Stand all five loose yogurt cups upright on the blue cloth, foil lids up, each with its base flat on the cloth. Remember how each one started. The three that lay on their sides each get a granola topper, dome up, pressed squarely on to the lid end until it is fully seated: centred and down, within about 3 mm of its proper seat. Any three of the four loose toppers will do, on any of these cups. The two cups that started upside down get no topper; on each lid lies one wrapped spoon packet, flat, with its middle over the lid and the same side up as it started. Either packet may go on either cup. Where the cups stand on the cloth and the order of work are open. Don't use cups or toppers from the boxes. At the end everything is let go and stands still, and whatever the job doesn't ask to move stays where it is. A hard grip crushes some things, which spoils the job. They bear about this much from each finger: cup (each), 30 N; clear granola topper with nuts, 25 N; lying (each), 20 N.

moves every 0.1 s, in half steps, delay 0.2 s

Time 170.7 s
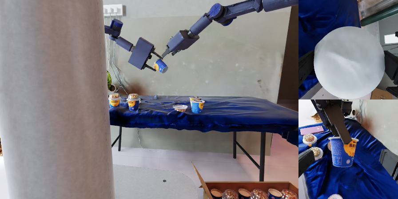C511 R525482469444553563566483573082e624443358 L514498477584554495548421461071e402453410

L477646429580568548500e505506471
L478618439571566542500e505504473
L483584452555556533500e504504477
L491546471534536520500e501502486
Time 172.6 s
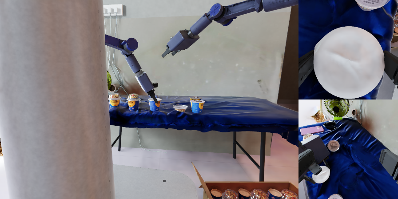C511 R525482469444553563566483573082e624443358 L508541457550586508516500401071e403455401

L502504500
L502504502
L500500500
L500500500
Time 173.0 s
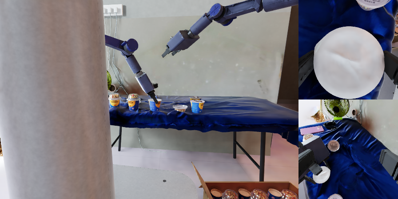C511 R525482469444553563566483573082e624443358 L509542457550586509516500401071e404455402

hold
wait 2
L500500500500500500514
L500500500500500500511
L500500500500500500506
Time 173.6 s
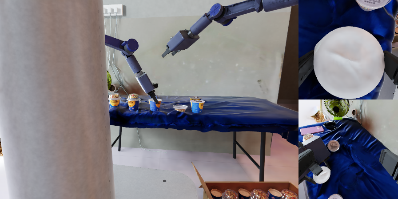C511 R525482469444553563566483573082e624443358 L509542457550586509516500401073e404454402

hold
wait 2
L489452498
L481404497
L447410512504494489500
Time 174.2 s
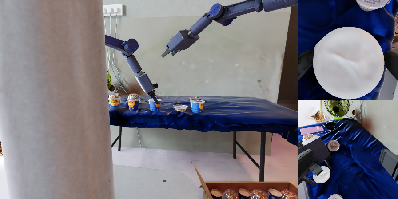C511 R525482469444553563566483573082e624443358 L509540457550586508516500401081e402455401

L417432524506488477500
L401446526507486474500
L405442526507486474500
L405442526508486476500
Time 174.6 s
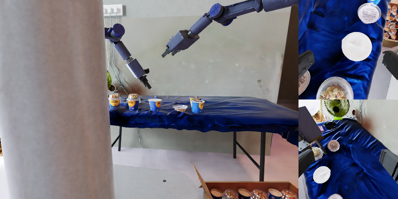C511 R525482469444553563566483573082e624443358 L497522461559580514521502402081e387461395

L407440525507486474500
L407438525505486475500
L409438527507486474500
L407440527507486474500
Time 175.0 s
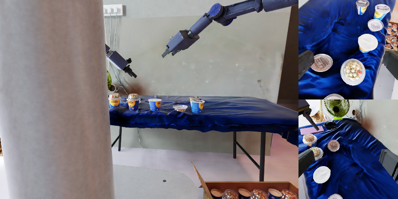C511 R525482469444553563566483573082e624443358 L478508467571565525532502405081e366463385

L407440525505486475500
L444466515503492485500
L484496501
hold
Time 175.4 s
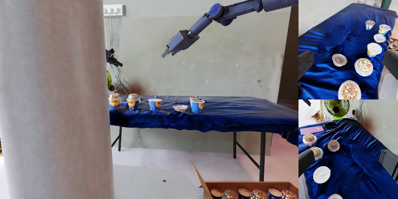C511 R525482469444553563566483573082e624443358 L459495473579550536541501409081e349462377

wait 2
R501504508e496502503
R505514528498506500500e483512509
R508530551498512500500e464522517
R507544570496514501500e447530524
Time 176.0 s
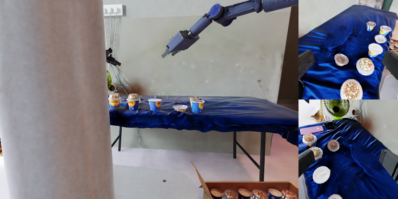C511 R525483470444553564567484572082e623444358 L458494473579549536542500409081e347461377

R507556582492518503500e431536531
R500566587491520506500e416538538
R491580583489520504500e406536542
R477592575485520505500e393532546
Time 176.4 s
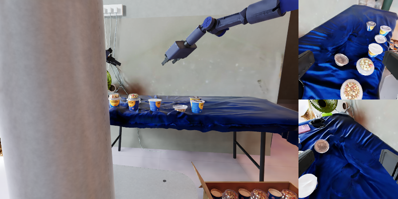C511 R527494486451556567575488565082e611450364 L458494473579549536542500409081e347461377

R460596556479518508500e386526546
R438602540476516511500e378518545
R418600519476512511500e378508543
R400594498473508509500e383498540
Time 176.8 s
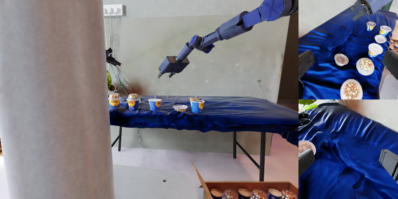C511 R521515500459563566584499554082e588456373 L458494473579549536542500409081e347461377

R388584480473504509500e389490537
R380570465476502511500e398486531
R384556458477500510500e411484525
R397540458481498508500e426482520
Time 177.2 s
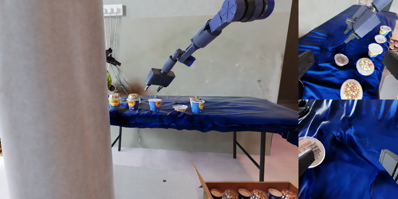C511 R501535498457572555587515548082e565456381 L458494473579549536542500409081e347461377

R420526466487496506500e448484516
R453512478492498503500e471490507
R482502493e488496502
hold
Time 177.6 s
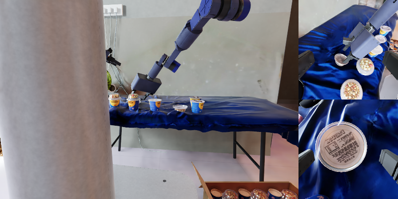C511 R482543490453576545585525547082e551453385 L458494473579549536542500409081e347461377

hold
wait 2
R497510496493500505500
R494518491487500508500
R495516495487500508500
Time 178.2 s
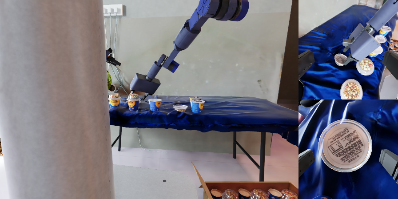C511 R481544490452576544585527546082e550452386 L458494473579549536542500409081e347461377

R495514497493500505500
R495512497
R495514495
R495512497
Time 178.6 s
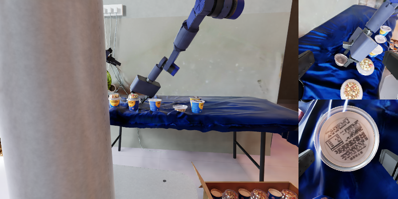C511 R480547489449577538583533544082e548449390 L458494473579549536542500409081e347461377

R496504503
R495500507
R496500509
R500500500
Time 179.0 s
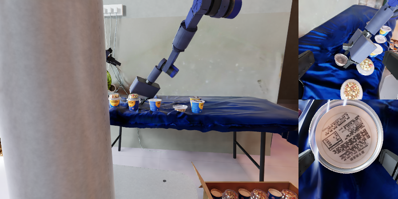C511 R479548489449576539583534544082e547448392 L458494473579549536542500409081e347461377

R500500500
R499518474
R501504486
R504518465
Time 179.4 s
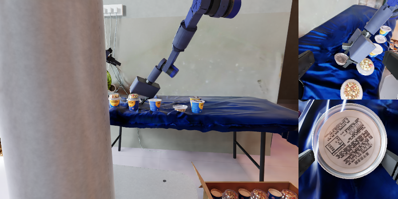C511 R480548490449576539583534544081e547448392 L458494473579549536542500409081e347461377

R504510479e509514480
R501502496
hold
hold
